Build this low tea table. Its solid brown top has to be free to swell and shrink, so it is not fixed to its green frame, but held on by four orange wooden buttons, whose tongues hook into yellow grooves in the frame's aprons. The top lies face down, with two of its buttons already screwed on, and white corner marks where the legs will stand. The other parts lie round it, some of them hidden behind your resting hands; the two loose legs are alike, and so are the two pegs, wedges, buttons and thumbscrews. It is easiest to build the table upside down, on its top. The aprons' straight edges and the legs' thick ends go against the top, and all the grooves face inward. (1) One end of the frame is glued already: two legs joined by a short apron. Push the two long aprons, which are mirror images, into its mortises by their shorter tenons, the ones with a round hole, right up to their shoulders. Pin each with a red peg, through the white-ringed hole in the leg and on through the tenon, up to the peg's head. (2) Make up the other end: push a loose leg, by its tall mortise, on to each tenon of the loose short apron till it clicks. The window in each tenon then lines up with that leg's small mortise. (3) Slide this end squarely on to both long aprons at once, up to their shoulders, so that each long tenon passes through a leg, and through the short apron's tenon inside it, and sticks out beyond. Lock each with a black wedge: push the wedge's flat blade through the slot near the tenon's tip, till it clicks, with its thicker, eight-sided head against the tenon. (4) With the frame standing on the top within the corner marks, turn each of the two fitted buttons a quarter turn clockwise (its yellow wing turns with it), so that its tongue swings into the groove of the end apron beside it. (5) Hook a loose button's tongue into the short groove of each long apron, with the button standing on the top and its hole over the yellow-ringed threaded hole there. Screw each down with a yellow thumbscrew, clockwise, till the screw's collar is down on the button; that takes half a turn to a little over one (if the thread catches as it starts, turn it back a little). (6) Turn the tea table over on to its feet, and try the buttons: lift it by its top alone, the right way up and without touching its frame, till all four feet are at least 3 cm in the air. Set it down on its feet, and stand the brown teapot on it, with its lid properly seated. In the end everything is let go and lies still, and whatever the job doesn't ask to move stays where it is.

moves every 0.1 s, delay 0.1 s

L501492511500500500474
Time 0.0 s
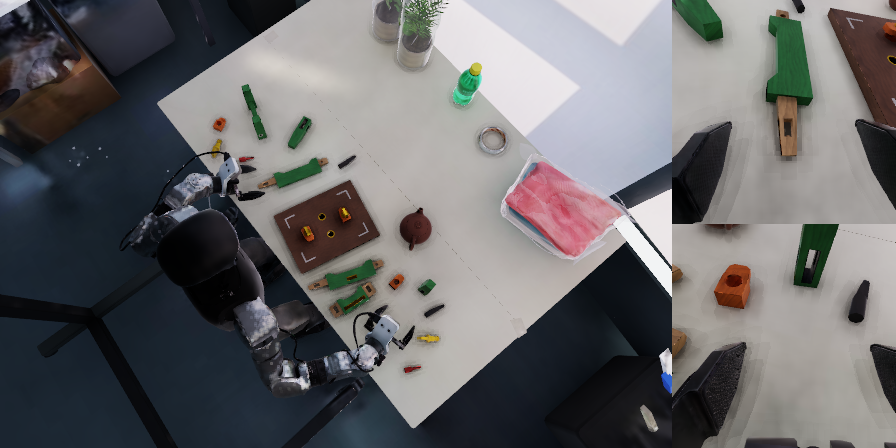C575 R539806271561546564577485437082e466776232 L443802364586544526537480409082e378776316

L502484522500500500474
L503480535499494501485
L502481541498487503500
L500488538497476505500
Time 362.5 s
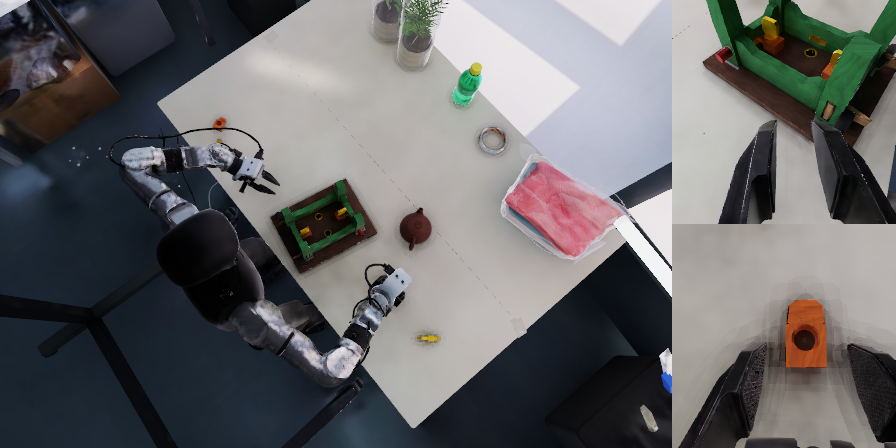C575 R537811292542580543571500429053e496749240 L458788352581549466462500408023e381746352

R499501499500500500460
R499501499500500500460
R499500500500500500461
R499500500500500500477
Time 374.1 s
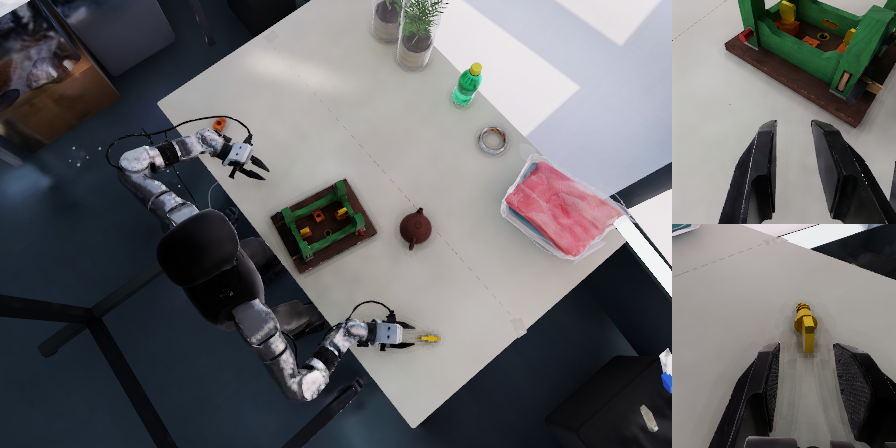C575 R548805257594532492491501400035e478767230 L450788362581548467462500408023e380747351

R496504497
R497503498
hold
hold
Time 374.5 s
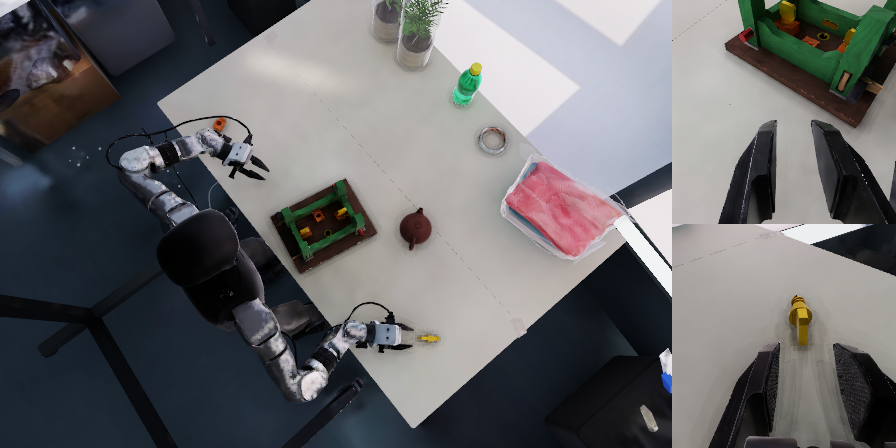C575 R547806256594533491491500400035e478767230 L450788362581548467462500408023e380747351

hold
R505503500499495500500
R511505500498492499500
R510505498498494499500
R509504498
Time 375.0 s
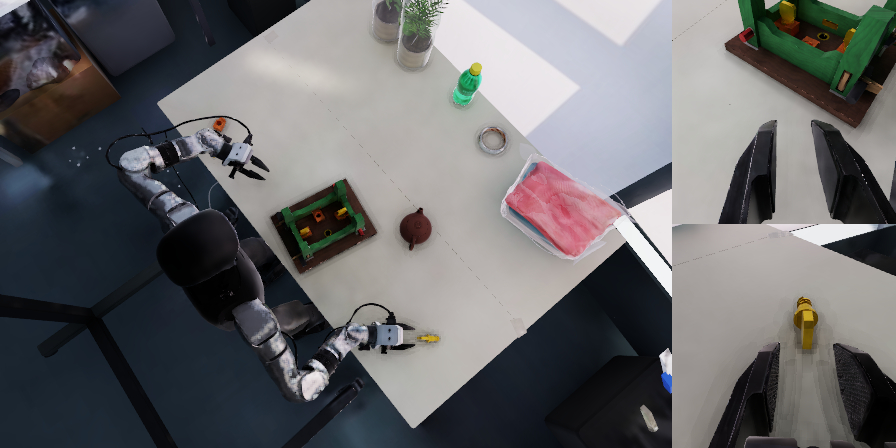C575 R549807257594533497497498400035e478767230 L450788362581548467462500408023e380747351

R508505499
R509505499
R509505498
R508504498
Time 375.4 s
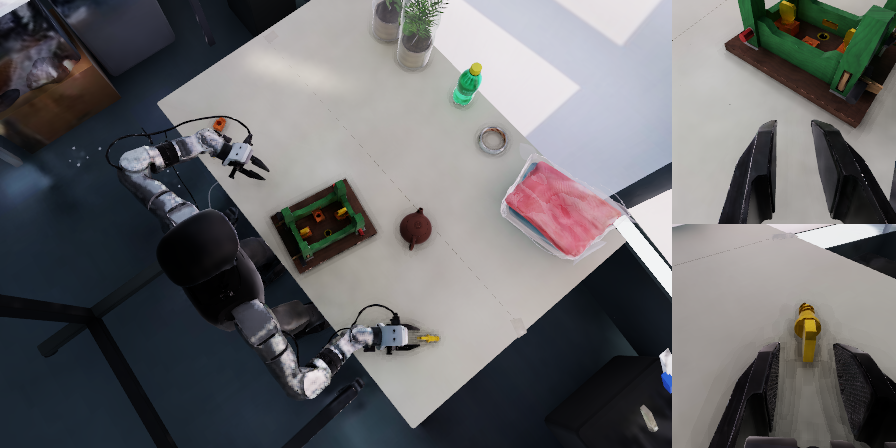C575 R552808257595532498499498400035e479768231 L450788362581548467462500408023e380747351

R507505498
R507505498
R505504499
R502503499
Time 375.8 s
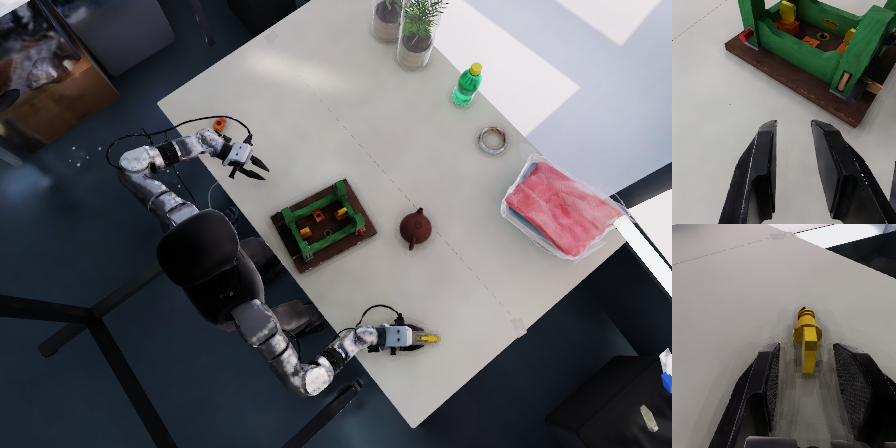C575 R554808256595532498499498400035e480768233 L450788362581548467462500408023e380747351

R500502499
hold
hold
hold
R500501500500501501465
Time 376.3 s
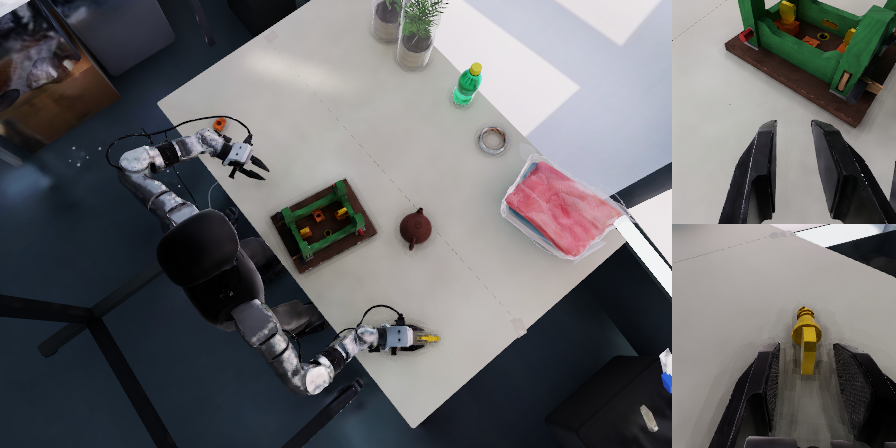C575 R555809256595532498499498400035e480769233 L450788362581548467462500408023e380747351

R501501500500501500465
R501500501500500500480
R501500500500500500494
R500500500500500500494
